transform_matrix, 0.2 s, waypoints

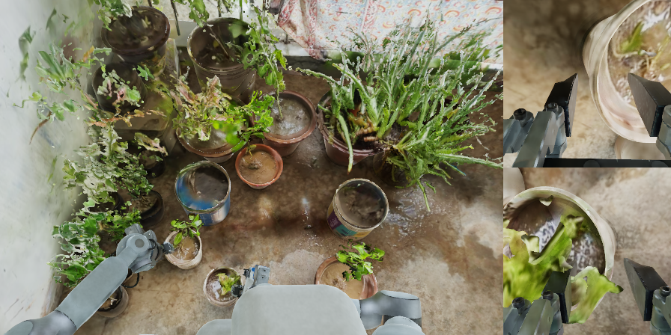R 234 81 130, 24 25 -94, -16 -94 -29, 43. L 360 342 139, 19 -12 -97, 49 -85 20, 43. Camera 33 55 1463, 45 -2 -89, -2 -100 1
right matrix: 0.957 -0.160 0.241 0.234 -0.221 -0.943 0.251 0.081 0.187 -0.293 -0.937 0.130; gripper: 0.043
left matrix: 0.853 0.485 0.191 0.360 0.511 -0.852 -0.115 0.342 0.107 0.196 -0.975 0.139; gripper: 0.043

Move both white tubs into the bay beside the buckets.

right matrix: 0.958 -0.159 0.240 0.238 -0.218 -0.945 0.245 0.083 0.188 -0.287 -0.939 0.116; gripper: 0.039
left matrix: 0.852 0.489 0.187 0.363 0.514 -0.850 -0.117 0.340 0.102 0.195 -0.975 0.122; gripper: 0.039
